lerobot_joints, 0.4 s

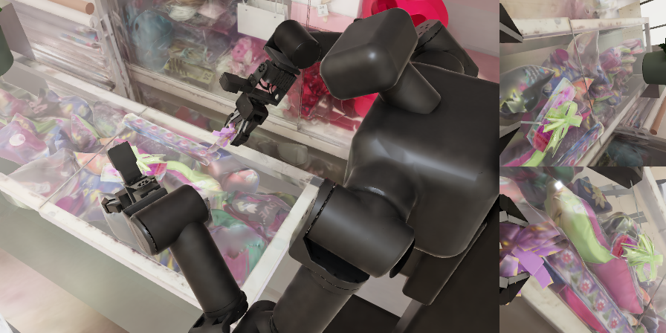R joints -38 -53 42 -120 -67 69 -2, 442 -137 63, 37 45 -81, 77 -64 0, 50. L joints -14 20 -4 -128 25 82 -5, 526 189 116, 75 -31 -59, -38 -93 1, 85. Camera -37 596 914, 33 -58 -75, -87 -50 0
{"right_j1.pos": -37.9, "right_j2.pos": -52.7, "right_j3.pos": 41.7, "right_j4.pos": -120.2, "right_j5.pos": -66.8, "right_j6.pos": 69.0, "right_j7.pos": -2.0, "right_grip.pos": 47, "left_j1.pos": -14.5, "left_j2.pos": 20.2, "left_j3.pos": -3.7, "left_j4.pos": -127.6, "left_j5.pos": 25.4, "left_j6.pos": 81.9, "left_j7.pos": -4.6, "left_grip.pos": 80}

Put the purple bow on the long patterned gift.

{"right_j1.pos": -47.3, "right_j2.pos": -44.4, "right_j3.pos": 47.6, "right_j4.pos": -107.9, "right_j5.pos": -58.8, "right_j6.pos": 69.5, "right_j7.pos": 5.5, "right_grip.pos": 8, "left_j1.pos": -14.5, "left_j2.pos": 20.2, "left_j3.pos": -3.7, "left_j4.pos": -127.6, "left_j5.pos": 25.4, "left_j6.pos": 81.9, "left_j7.pos": -4.6, "left_grip.pos": 80}
